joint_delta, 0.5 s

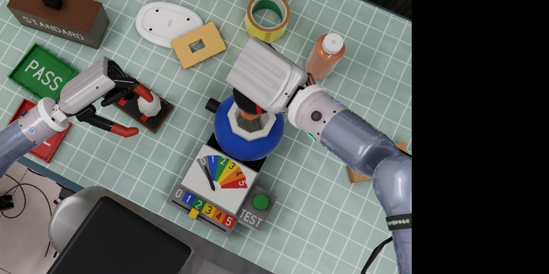R joints 76 -64 47 -58 -21 -43 -88, 492 10 345, 7 6 -100, 13 99 7, 25, tips -12 74 144, -28 113 143, -27 76 81, -46 83 80, -63 89 75. L joints -38 -81 7 -81 89 98 -40, 374 165 312, -2 -100 -5, 82 -4 57, 53, tips 14 57 146, 28 125 143, 26 80 79, 43 81 74, 61 89 69. Camera 230 -36 1109, 19 10 -98, 47 -88 0

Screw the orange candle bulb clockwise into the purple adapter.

R445434504484491543433475t500499500i500499500 L500500500500500500500506t500500500i500500500
